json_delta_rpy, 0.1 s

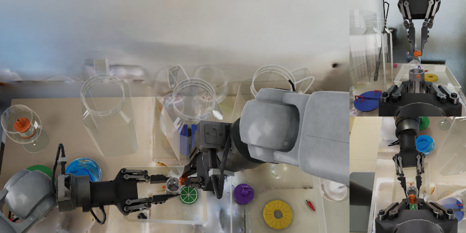R 328 -60 163, -1 38 -92, 100 3 0, 16. L 329 -39 99, 10 -98 -17, -99 -10 0, 31. Camera 115 -36 962, 40 -1 -92, -2 -100 0

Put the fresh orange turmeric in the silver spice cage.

{"right": {"position": {"x": -0.3, "y": 1.0, "z": 0.0}, "grip": 0.00}, "left": {"grip": 0.21}}
